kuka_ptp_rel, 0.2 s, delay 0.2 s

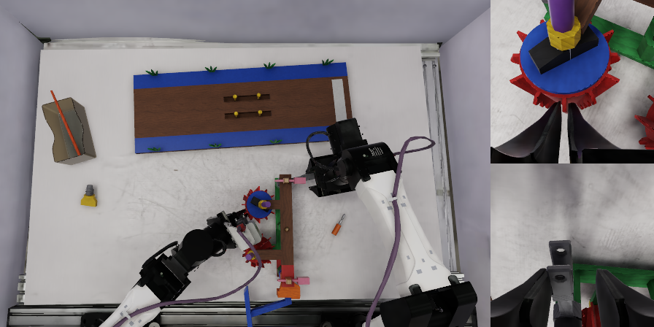R joints 13 118 96 -71 0 92, 372 -186 71, -2 0 -100, -98 -19 2, 35. L joints -44 90 41 22 11 14, 287 -9 92, 49 -75 -45, -86 -49 -13, 3. Camera 310 -6 841, 13 -1 -99, 0 -100 1

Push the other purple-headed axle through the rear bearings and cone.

R: PTP_REL {A1 0.18, A2 -1.46, A3 -2.07, A4 0.56, A5 0.34, A6 2.38}
R: GRIP(36.5)
L: GRIP(0.0)
